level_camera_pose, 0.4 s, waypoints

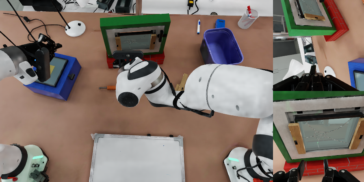R -37 720 475, -3 54 84, 100 2 2, 44. L -322 584 442, 38 57 73, -26 82 -50, 0. Camera 927, 1 93 38, 100 -1 0
R491680369497554584600502502044 L420646361538557573474582450000

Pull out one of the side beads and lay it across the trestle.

R482681374493545589600501507045
